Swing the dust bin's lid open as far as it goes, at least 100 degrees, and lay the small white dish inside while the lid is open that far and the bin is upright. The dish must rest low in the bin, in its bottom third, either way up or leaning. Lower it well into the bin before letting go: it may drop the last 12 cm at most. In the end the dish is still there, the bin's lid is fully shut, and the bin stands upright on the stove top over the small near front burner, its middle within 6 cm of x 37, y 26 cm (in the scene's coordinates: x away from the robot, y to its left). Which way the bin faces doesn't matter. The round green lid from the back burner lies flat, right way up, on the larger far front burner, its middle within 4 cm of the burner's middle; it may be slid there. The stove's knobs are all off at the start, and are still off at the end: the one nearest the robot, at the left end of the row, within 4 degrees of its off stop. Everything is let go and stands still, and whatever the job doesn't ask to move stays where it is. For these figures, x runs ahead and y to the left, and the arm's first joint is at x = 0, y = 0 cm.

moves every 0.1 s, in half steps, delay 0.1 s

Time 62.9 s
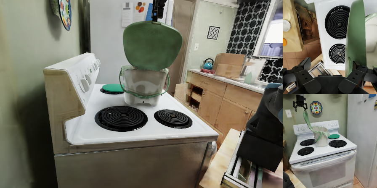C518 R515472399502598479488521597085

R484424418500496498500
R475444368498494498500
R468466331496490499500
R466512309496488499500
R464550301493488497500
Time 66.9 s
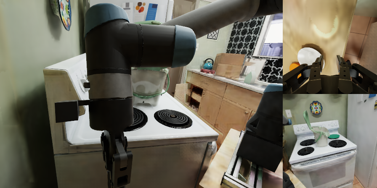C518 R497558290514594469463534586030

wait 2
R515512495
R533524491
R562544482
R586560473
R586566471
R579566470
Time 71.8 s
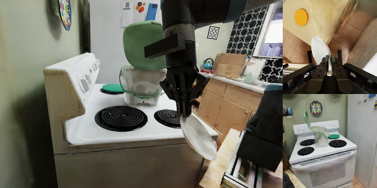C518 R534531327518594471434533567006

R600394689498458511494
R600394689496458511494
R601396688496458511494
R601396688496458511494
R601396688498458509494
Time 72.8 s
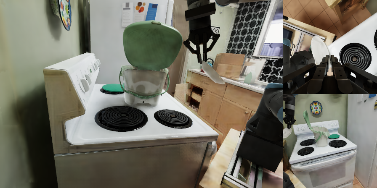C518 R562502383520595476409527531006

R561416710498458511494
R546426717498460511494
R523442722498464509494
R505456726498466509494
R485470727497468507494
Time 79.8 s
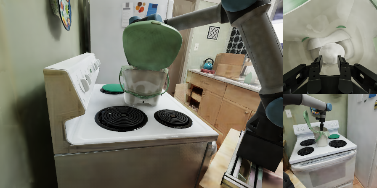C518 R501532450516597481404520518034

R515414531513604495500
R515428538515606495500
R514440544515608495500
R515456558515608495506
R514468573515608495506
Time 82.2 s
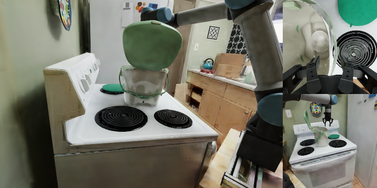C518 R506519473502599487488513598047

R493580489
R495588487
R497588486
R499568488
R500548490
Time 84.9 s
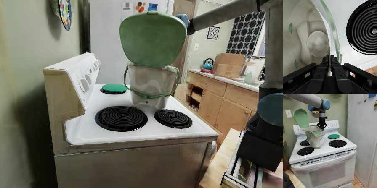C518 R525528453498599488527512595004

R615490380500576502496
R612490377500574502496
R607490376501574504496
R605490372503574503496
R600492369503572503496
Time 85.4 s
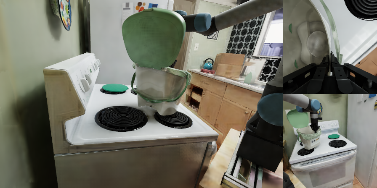C518 R543528434494599490561512578004

R597494366502572502496
R587496374500568502496
R579498384500564502496
R560504411500548502496
R541508437500534502496
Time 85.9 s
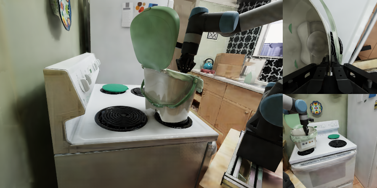C518 R557528415491599493585512552004

R524516462502520502496
R512520481502512502496
R504514491502506502496
R502508498
hold
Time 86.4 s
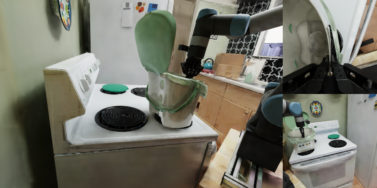C518 R561531409490599494590511542004

hold
R498494502500500502540
R498492502500500502540
R498492502500500502540
R498494502500500502540
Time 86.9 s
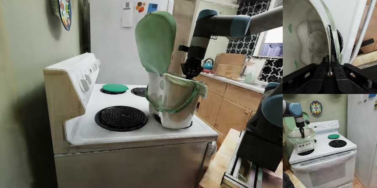C518 R561532409490599495590512542009

R498494502500500502532
R498496502500500502519
R500498502500500500505
hold
hold
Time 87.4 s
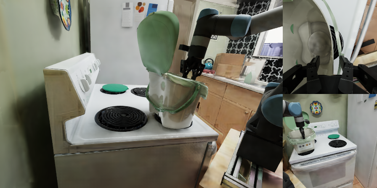C518 R561531409489599495590512542047

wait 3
R502480500
R504460501
R504414501
R502372500
R477340489502500498509
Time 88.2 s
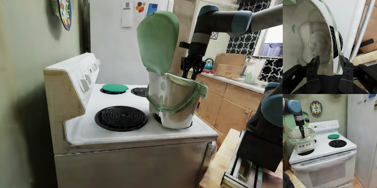C518 R562526409489599495590512542047

R452320476503500497509
R424312462503500495519
R405312450505500493519
R391314444504500491521
R384316440504500491519
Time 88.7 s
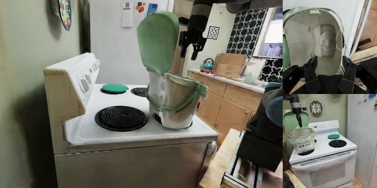C518 R554500406491600496590510542060

R377320437504500491521
R370326433504500491519
R357346427504500489512
R343364420506500488510
R336400418505500487500
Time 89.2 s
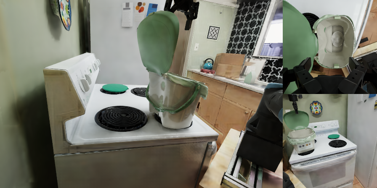C518 R535473397496600498591504542084

R331432415507500486500
R368498433506500488500
R407556451505500493500
R476574483497500505495
R528574508492500518495
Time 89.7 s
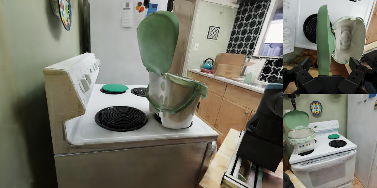C518 R513466387502600501591498542085

R581558533485500532487
R615540548481500543487
R636536558478500550484
R647540561475500555485
R647554561475500555484
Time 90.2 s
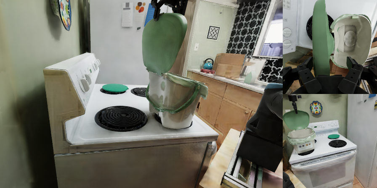C518 R524474392486599493590516541073

R645568562476500557486
R636586558476500557485
R629600553476500557486
R613616548476500559491
R602630543474500559492
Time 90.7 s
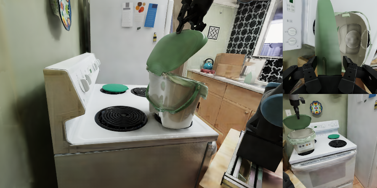C518 R546484402459589480581545537055

R582634535476502557500
R566636528477502554500
R546624521481502545500
R532612513484502536500
R520598508488502529500
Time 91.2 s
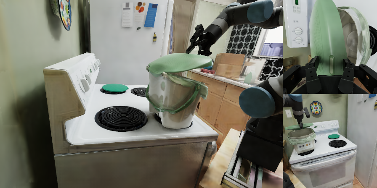C518 R559503407437571470565570530050

R513588505489502523500
R509564502493500516500
R506544499494500512500
R513524503497500505500
R524510507
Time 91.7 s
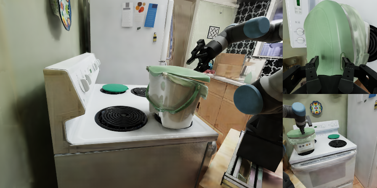C518 R561514408429562467557578526050

R540500516500500498500
R556492522501500496500
R559488526
R559486524503500495500
R543490517
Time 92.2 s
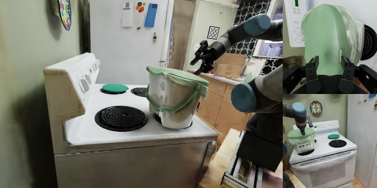C518 R567515411430563467557578526050

R527492510
R515496505
R507498503
R504498501
hold
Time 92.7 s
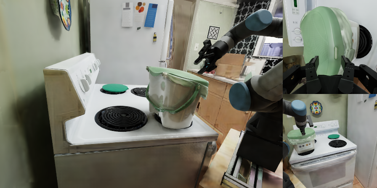C518 R571514413430564468558577527050

hold
hold
hold
hold
R490502519495506497500
R482504539489512496500
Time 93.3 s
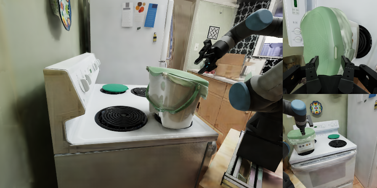C518 R571513413430564468558577527050

R463506580479526490510
R446510617469538489510
R429512651460550484518
R418514676453558482518
R404518687448562479519
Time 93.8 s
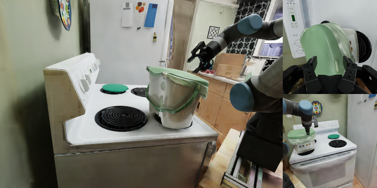C518 R566514426429564471565576509059

R393522692446566477517
R375528684444566478519
R361534675444568478517
R342540656446564479510
R329546641451560480508
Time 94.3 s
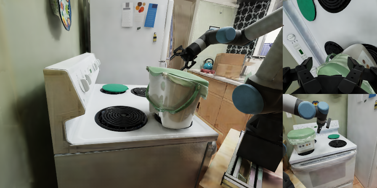C518 R550517454428566477569564466080

R315552619455556481500
R306558603457552483500
R297562584460550484500
R291566571460548484500
R287566564460548484500
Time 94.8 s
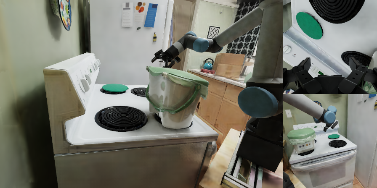C518 R523524473429568483559545433085

R286568558462548484500
R285568556462548484500
R287568554462546484500
R287570554462546484500
R287570554462546484500
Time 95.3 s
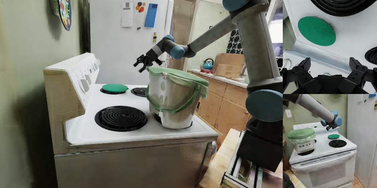C518 R492533483431571486543525413085

R288574551460548484500
R289580547459550482500
R307598533468538487500
R322612519477526491500
R360612505487516495500
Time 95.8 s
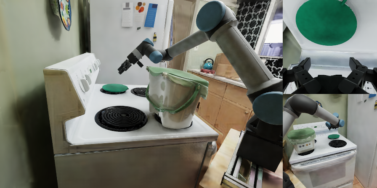C518 R461544491433574489522505403085

R390606496493508497500
R428580491496504499500
R457556491
R475534491
R488522492
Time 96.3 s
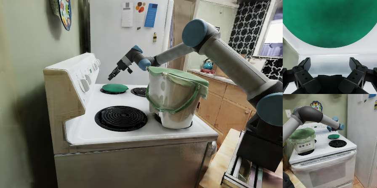C518 R446556492434574489517501401085

R492514493
R496512493
R496510493
R499506494
R499504496
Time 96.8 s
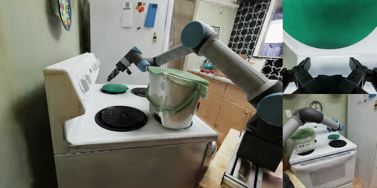C518 R445558491434574489517500401085

hold
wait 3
R488514501
R471530500
R449552499
R428570498500502500500
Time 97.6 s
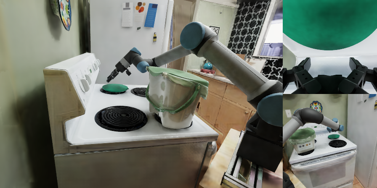C518 R443560491434574489517500401085

R427570496
R433564494
R452550496
R471538498
R498526502500502498500
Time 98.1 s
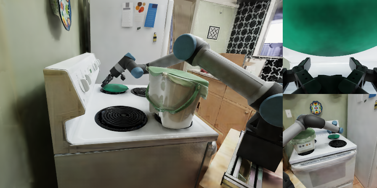C518 R434570490434574489516500401085

R521514503501502496500
R542508505502500491500
R559502507503500487500
R568498509502500483500
R574498510504500481500
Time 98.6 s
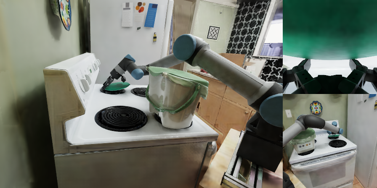C518 R437573490436576490516500401085

R576496512503500479500
R578496511503500477500
R578494511505500476500
R578494511505500476500
R578492511505500476500
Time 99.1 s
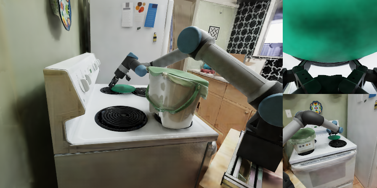C518 R448574491445583491516500401085

R578492511505500476500
R577492514505500476500
R577492514505500476500
R577492514505502476500
R578490511505502476500
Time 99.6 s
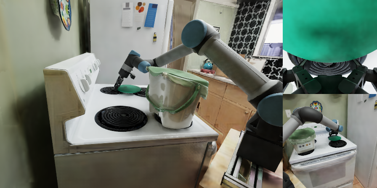C518 R459574492456590493516500401085

R578490511505500476500
R578490511503500477500
R578492511503500477500
R578492511503500477500
R578492511503500479500
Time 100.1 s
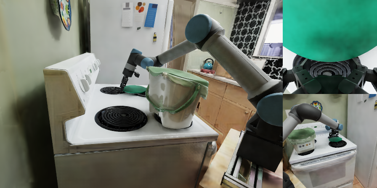C518 R470574493468595495516500401085

R578492511504500481500
R576490512505500485500
R576490512503500487500
R576490512502500491500
R576490512503500493500
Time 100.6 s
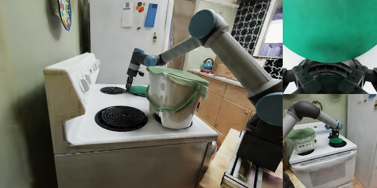C518 R482575494477597496516500401085

R574490510
R572490511
R553490509
R537490508
R522490507
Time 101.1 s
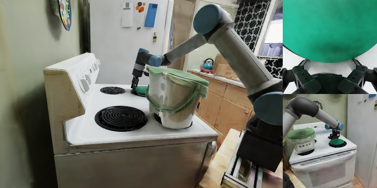C518 R492575495480598497516500401085

R512490506
R505490505
R501492504
R498494502
R496498501
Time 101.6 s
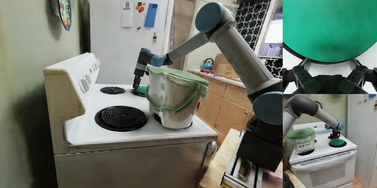C518 R494574495480598497516500401085

hold
hold
hold
hold
hold
R500504498
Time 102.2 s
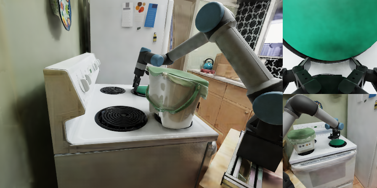C518 R494573496479598497516501401085

R500504498
R502504498
R502504498
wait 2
R487488497
R474472495
R474430495
R479392497
R485358499
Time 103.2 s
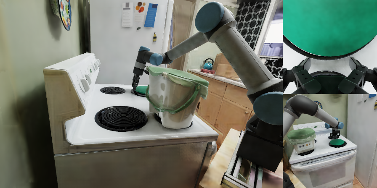C518 R492570495480598497516500401085

R492330500
R496340501
R498356502
R498396502
R498430502
